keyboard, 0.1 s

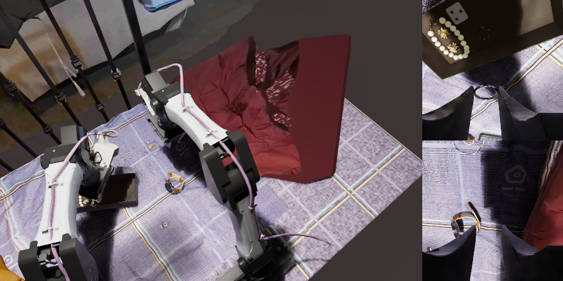R -122 823 494, -20 96 22, 79 2 62, 29. L -334 847 324, -1 99 17, 94 7 -32, 28. Camera 958, 0 86 52, 100 0 0

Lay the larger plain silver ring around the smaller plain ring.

R> f1 L> f8 w5 e1 x7
